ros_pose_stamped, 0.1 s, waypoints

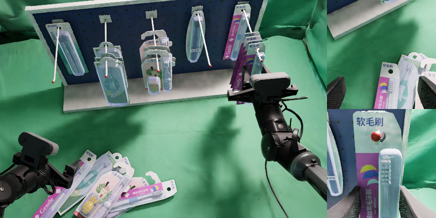R 476 -207 233, 99 10 -14, 10 -100 1, 40. L 281 268 162, 67 -28 -68, -42 -91 -4, 82. Camera -8 4 908, 49 2 -87, 0 -100 -2
right_pose: {position: {x: 0.4764, y: -0.2069, z: 0.2332}, orientation: {x: -0.754, y: -0.041, z: -0.655, w: 0.029}}
right_gripper: {position: 0.0398}
left_pose: {position: {x: 0.2810, y: 0.2680, z: 0.1619}, orientation: {x: 0.894, y: -0.206, z: 0.392, w: 0.067}}
left_gripper: {position: 0.0823}

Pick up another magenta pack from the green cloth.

right_pose: {position: {x: 0.4900, y: -0.2050, z: 0.2335}, orientation: {x: -0.736, y: -0.044, z: -0.675, w: 0.031}}
right_gripper: {position: 0.0286}
left_pose: {position: {x: 0.2172, y: 0.3102, z: 0.1399}, orientation: {x: 0.923, y: -0.286, z: 0.246, w: 0.080}}
left_gripper: {position: 0.0830}
